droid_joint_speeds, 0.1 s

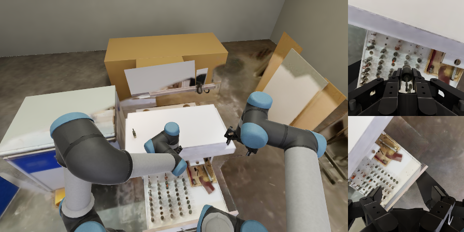R joints -203 -116 116 -88 -91 17, 327 -301 313, -3 0 -100, -64 -77 2, 85. L joints -229 -69 117 -138 -90 -74, 441 1 36, 0 0 -100, 43 -90 0, 17. Camera -102 -1 987, 69 -1 -73, -1 -100 0

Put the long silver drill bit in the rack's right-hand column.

[0.00, 0.00, 0.00, 0.00, 0.00, 0.00, 0.00, -0.61, 0.74, 0.18, -0.93, -0.01, -0.12, 1.00]
